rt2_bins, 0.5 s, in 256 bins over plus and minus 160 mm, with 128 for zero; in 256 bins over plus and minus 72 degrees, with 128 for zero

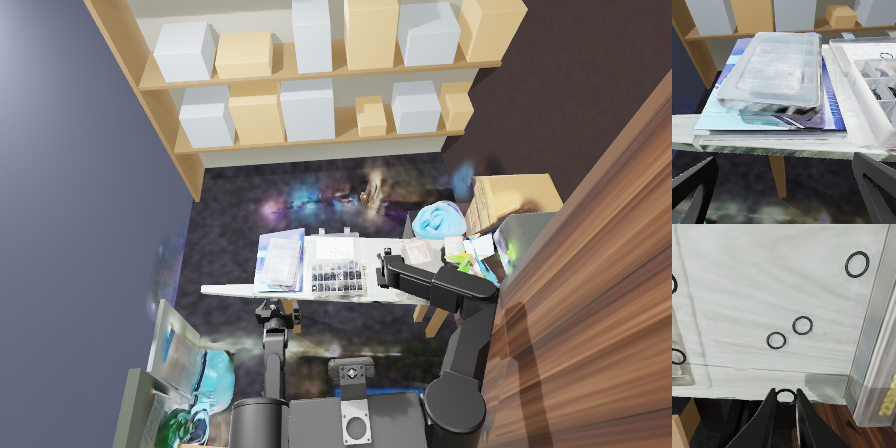R 479 -181 42, -2 -4 -100, -2 -100 4, 14. L 440 216 60, 92 -2 -39, -3 -100 -1, 99. Camera -86 23 1335, 55 -2 -83, -8 -100 -3

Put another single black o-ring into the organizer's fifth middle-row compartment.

0 168 222 133 128 127 121 231 128 128 128 128 128 128 3
